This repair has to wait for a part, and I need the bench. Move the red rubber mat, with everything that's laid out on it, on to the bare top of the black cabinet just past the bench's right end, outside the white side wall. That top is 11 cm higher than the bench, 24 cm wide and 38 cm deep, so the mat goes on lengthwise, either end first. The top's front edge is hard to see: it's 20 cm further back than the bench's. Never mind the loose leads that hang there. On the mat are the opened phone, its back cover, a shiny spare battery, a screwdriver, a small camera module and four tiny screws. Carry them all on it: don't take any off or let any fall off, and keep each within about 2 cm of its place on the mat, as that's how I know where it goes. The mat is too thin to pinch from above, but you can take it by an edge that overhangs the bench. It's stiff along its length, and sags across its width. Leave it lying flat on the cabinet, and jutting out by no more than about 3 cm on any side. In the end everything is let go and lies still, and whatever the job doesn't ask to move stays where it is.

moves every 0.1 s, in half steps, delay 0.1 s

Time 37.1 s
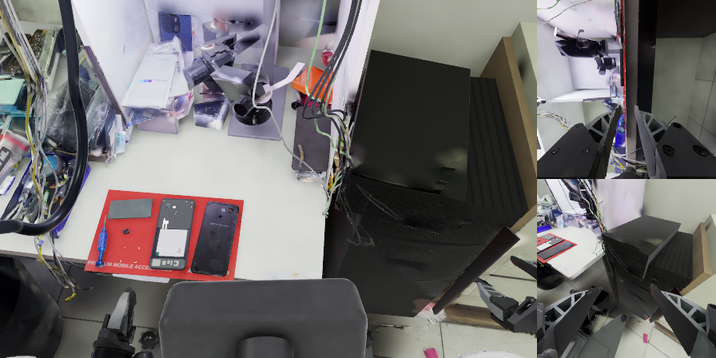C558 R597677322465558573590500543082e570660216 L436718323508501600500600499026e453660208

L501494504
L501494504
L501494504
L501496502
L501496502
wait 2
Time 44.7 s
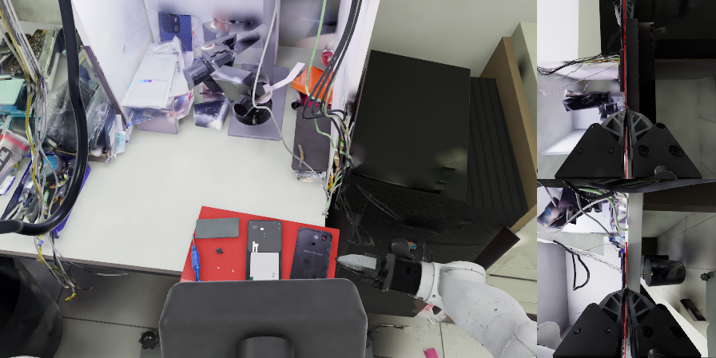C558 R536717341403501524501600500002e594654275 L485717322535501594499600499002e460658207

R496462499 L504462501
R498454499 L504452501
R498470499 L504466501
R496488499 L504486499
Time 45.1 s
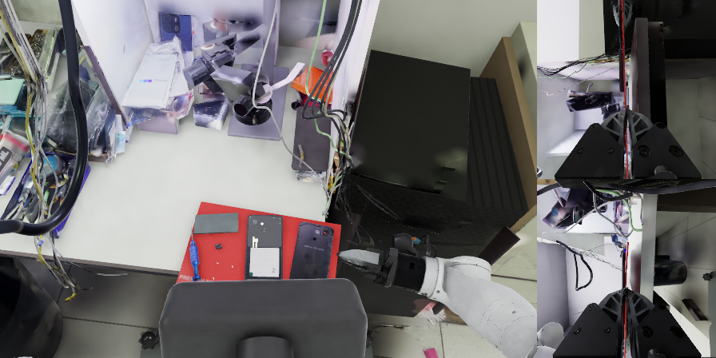C558 R536710341403501524501600500002e598652272 L485711323535501594499600499002e460656204

R496498499 L504494501
R498496499 L504494501
R498496501 L504494501
L504494501
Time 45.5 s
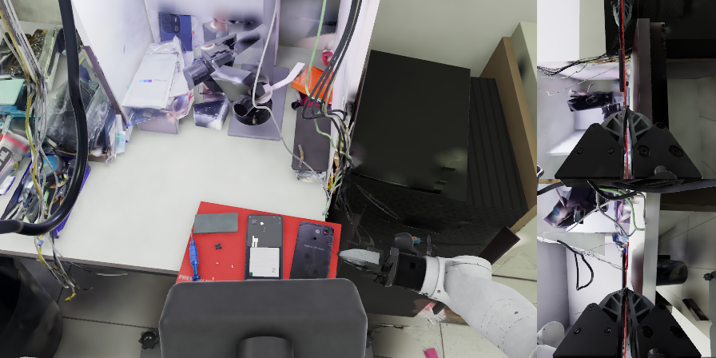C558 R536710341403501524501600500002e599651271 L485711322535501594499600499002e460655203

L503494503
L503496503
L504496501
L504496501
L502498501
R502494494500502500499 L506492500501504498499
R506488491500504500499 L510486501501506498499
R520474478500510500499 L518474501500512500499
R528464470500516500499 L527462501500516500499
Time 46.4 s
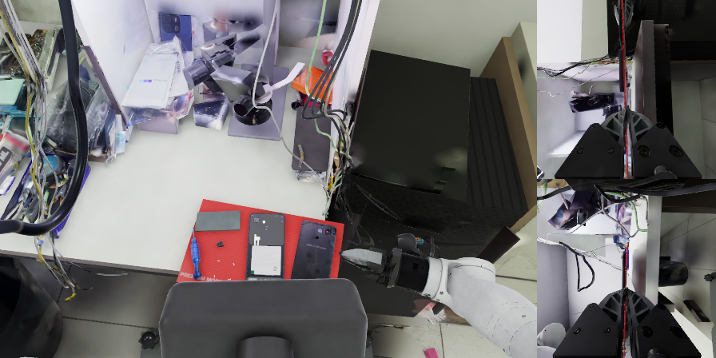C558 R538707340404501529501600500002e604647266 L487708323539501592500600499002e459655203

R543452455500520500499 L539450500502524501499
R551446445500524500499 L546444499502528501499
R558444437500526500499 L554442498500528500499
R561446433498526499499 L559444497500528500499
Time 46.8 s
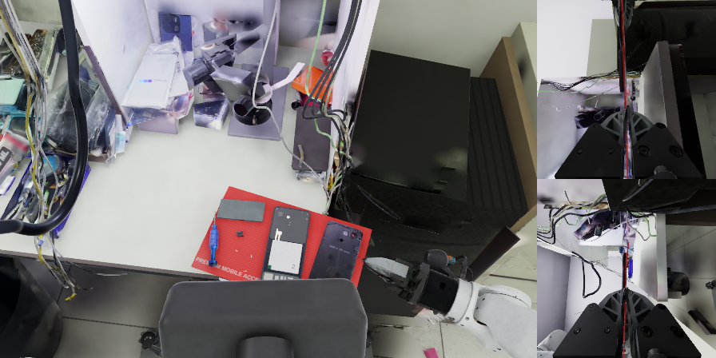C558 R550696331411500546501600501002e614632256 L496697323555501583500600499002e456654202

R563452432498526499499 L565446496502528501499
R563454434498526501499 L569448497502526501499
R566466430496526501499 L575456499500528500499e478520521
R569474427496528499499 L581464500502530501499e479528534
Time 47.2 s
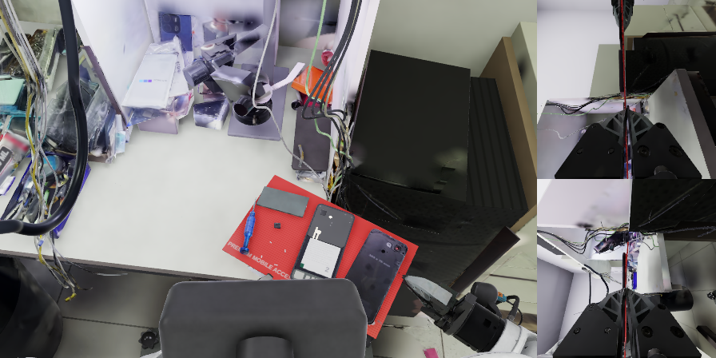C558 R565686319424500565500600501002e621612254 L511688322570501571500600498002e453657205

R569484433496530499499 L588472511504532499499
R568490443496530499499 L591478522502532499499
R563494456498530499499 L592484534501532498499
R558496470494530498499 L592484543502530499499e495554608
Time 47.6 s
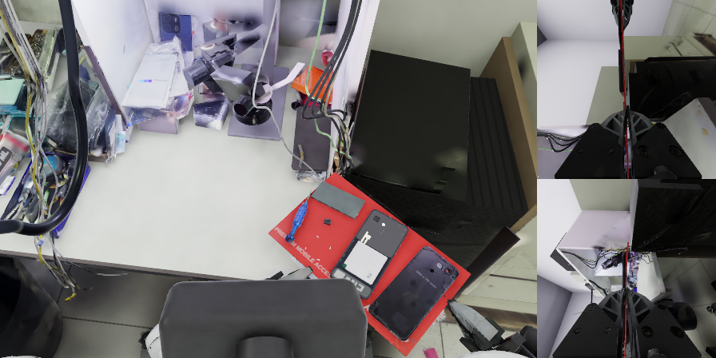C558 R580683309442501582501600499002e622603257 L529685325585502552499600498002e452664216

R531496483500518500499 L556486531502518499499e476534576
R536490497504522501499 L557492534504522499499
R550492507506530502499 L577502547500526500499
R552494522508534502499e500508469 L584494567502528501499
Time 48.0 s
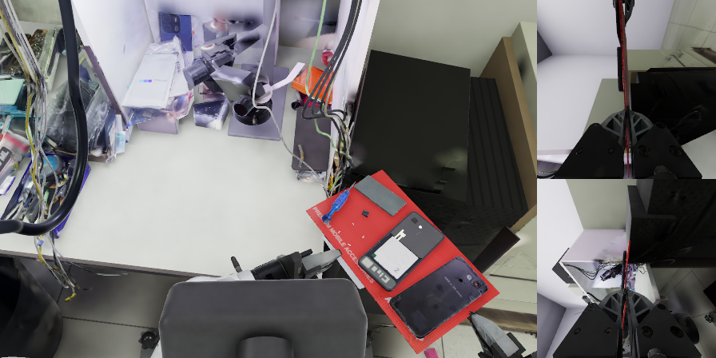C558 R588683307454504589502600496002e622603254 L541685334592502539499600499002e452671236

R547494535508536502499e499514479 L579488576502528499499e499512661
R536498553508534502499e500516494 L567492586503526497499e487496670
R519500561506524502499 L551504590504524501499
R509504560504514501499 L538510584501518502499
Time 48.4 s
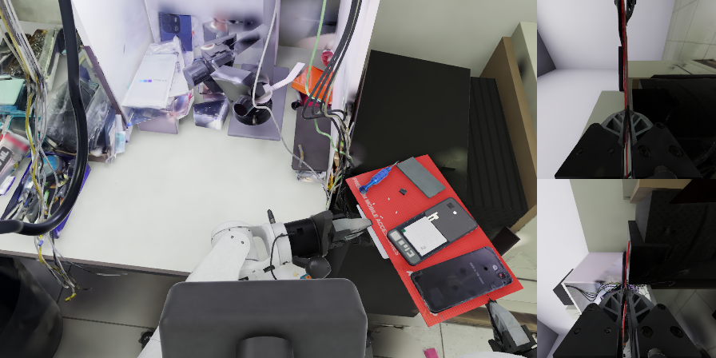C558 R596684315476502597501600498002e622604252 L555685350597500522500600499002e454671265

R504506555502512501499 L532508575502514501499e510454629
R500506548502508499499 L521508561502510501499e503452606
R495504542 L512510551503508503499
R496500530502500501499 L509502536
